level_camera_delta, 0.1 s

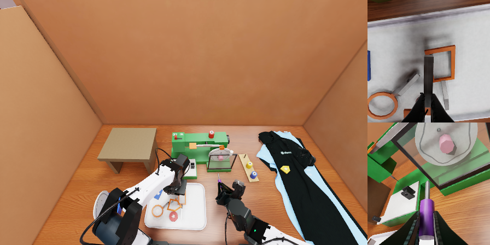R 157 727 284, -22 31 93, 82 58 1, 15. L -62 771 270, 2 100 -1, 98 -2 -20, 7. Camera 863, -2 71 70, 100 3 0

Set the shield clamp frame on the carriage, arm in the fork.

R500500500500500500485 L485478515509524500493
